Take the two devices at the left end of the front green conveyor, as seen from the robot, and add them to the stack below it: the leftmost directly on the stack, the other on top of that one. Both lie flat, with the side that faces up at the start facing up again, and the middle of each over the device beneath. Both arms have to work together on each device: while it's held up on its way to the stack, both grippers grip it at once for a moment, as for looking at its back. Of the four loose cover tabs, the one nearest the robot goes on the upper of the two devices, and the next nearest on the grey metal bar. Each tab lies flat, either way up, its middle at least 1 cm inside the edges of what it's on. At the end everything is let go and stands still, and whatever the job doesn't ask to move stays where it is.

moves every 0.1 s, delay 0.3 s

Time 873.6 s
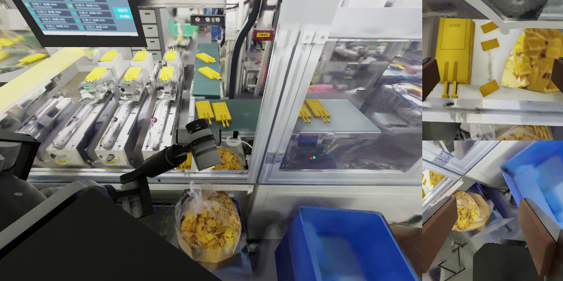C542 R611570286484580558572549451041e645481167 L490630397498580561600501502073e437636356 E532542

R465534530501500512500 L505482534499496500500e503474522
R465533530501500511500 L506492543501494501500e496478521
R465533530501500511500 L505497545501493501500
R465534530501500511500e476512567 L505501545501494500500
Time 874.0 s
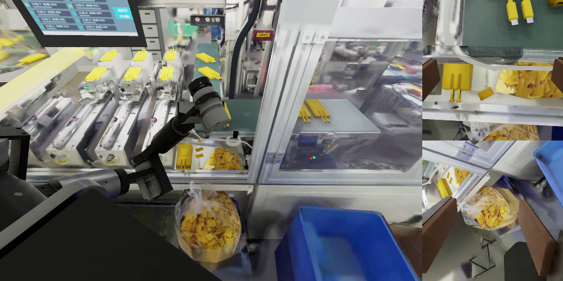C542 R595583302468572562559566454041e639478192 L493617407497582557600500505073e446623364 E532542

R463534532501500512500e485522566 L504502538501495500500
R463533532501500513500 L503501528501496500500
R464533531502500512500 L502501518
R463533530502500512500 L500501511500498500500
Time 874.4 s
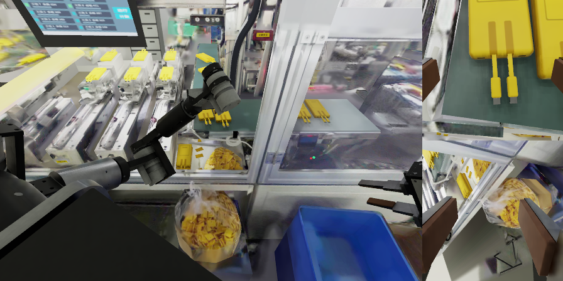C542 R579597317456563564546577456041e629482220 L495617426491581558599500515073e445616370 E532542

R463534530501499512500 L500500505
R463533530501499512500
R463532531502500513500
R463533530502500513500e516569536
